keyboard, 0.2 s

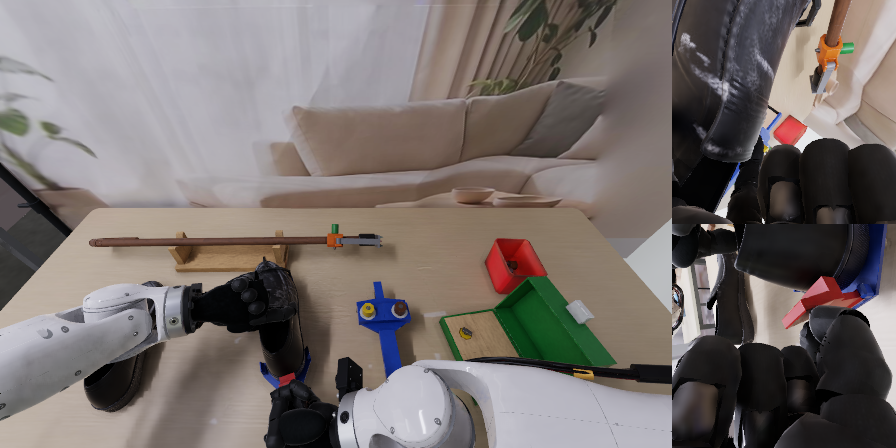R -80 534 118, -18 83 53, 95 0 32, 0, tips 2 -146 193, 15 -147 189, -4 -124 119, -5 -129 104, 21 -117 96. L -131 518 275, 33 91 24, 88 -39 28, 62, tips -38 115 207, -12 191 202, -4 128 108, 4 136 94, 15 128 80. Camera 622, -1 72 70, 100 1 0

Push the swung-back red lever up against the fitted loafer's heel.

R> a1 r1 w5 L> x42
